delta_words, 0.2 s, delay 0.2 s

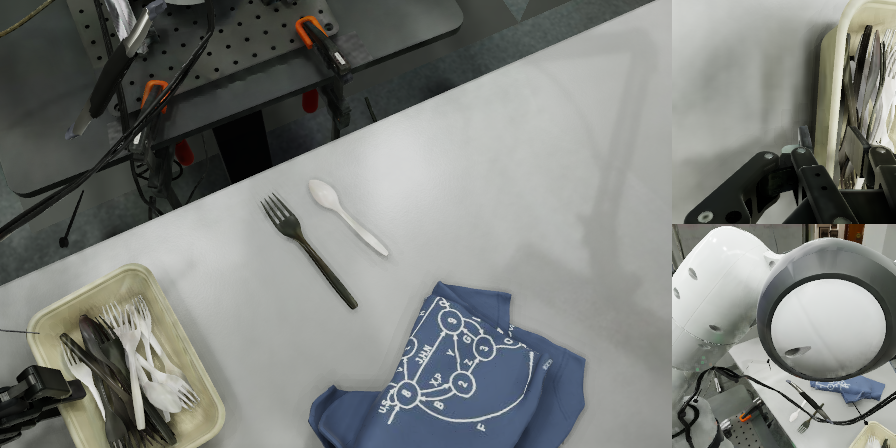R -296 766 73, 42 87 26, 73 -49 48, 32. Camera 808, 0 94 34, 100 0 0

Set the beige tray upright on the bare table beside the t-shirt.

R right 11 down 12 near 7 cw 1 tipleft 1 open 1
